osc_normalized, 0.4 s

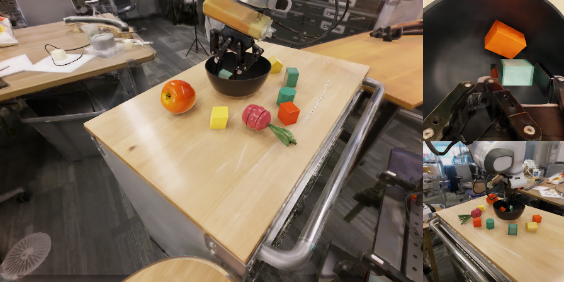R 657 -44 38, 22 15 -96, 96 16 24, 46. Camera 352 387 299, 46 -54 -70, -78 -63 -3

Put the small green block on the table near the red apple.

[0.003, -0.003, -0.002, -0.005, 0.001, 0.000, 0.04]
